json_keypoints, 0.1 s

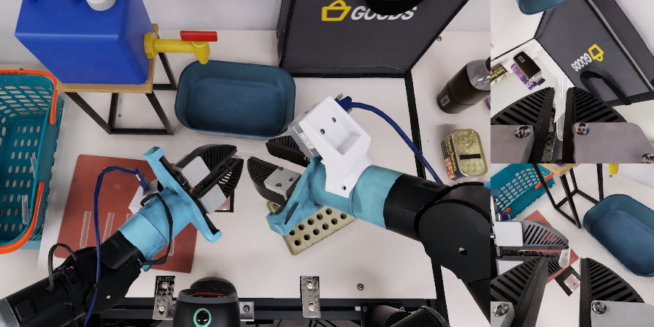R 248 -52 407, 42 67 -61, 72 -66 -23, 29. L 265 -1 354, 72 -66 -22, 62 46 64, 9. Camera 112 -23 849, 28 0 -96, 0 -100 0
{"right": {"points": [197.9, -132.8, 480.4, 230.8, -36.3, 412.7, 265.8, -68.4, 401.4]}, "left": {"points": [178.1, 77.2, 381.2, 273.5, 5.2, 363.6, 255.7, -8.0, 345.1]}}

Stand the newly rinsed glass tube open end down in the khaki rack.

{"right": {"points": [199.2, -128.6, 475.9, 231.7, -31.5, 408.5, 267.6, -64.6, 396.9]}, "left": {"points": [178.3, 77.1, 379.6, 270.9, 3.1, 358.1, 258.4, -6.0, 345.3]}}
